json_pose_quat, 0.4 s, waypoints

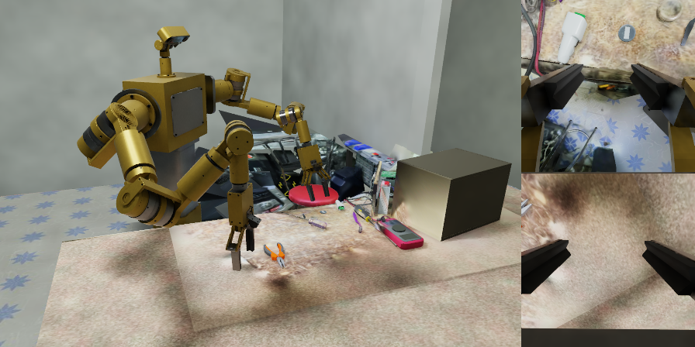R 442 -458 113, 3 1 -100, 1 -100 -1, 91. L 510 242 37, 34 -21 -92, -69 -72 -9, 61. Camera 836 -1417 755, -32 88 -34, 94 34 0
{"right": {"position": [0.442, -0.458, 0.113], "rotation": [0.006, -1.000, -0.007, -0.017], "gripper": 0.091}, "left": {"position": [0.510, 0.242, 0.037], "rotation": [0.033, 0.904, -0.375, 0.202], "gripper": 0.061}}

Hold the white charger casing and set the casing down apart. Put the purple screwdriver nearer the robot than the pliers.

{"right": {"position": [0.441, -0.460, 0.113], "rotation": [0.005, -1.000, -0.007, -0.016]}, "left": {"position": [0.591, 0.242, 0.051], "rotation": [0.035, 0.828, -0.509, 0.234], "gripper": 0.062}}
